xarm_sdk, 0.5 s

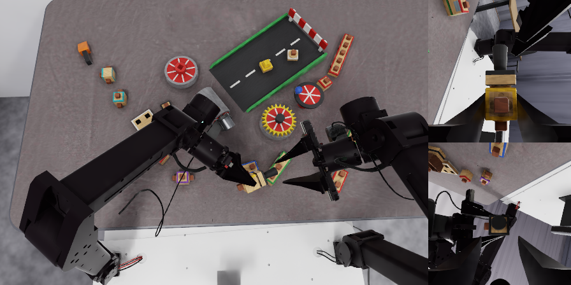R 182 -121 195, -14 85 -50, -88 -34 -33, 44. L 168 -48 170, -58 -78 -26, -28 -10 95, 31. Camera 76 32 765, 30 -1 -95, -5 -100 0
right.set_servo_cartesian([182.4, -121.0, 195.1, -146.8, 53.0, -41.5])
right.set_gripper_position(406)
left.set_servo_cartesian([168.3, -48.1, 169.7, 105.0, -9.2, -39.0])
left.set_gripper_position(288)

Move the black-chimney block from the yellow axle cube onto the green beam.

right.set_servo_cartesian([179.0, -111.5, 191.3, -148.6, 54.6, -43.6])
right.set_gripper_position(411)
left.set_servo_cartesian([167.4, -48.5, 172.4, 104.3, -9.6, -39.1])
left.set_gripper_position(0)
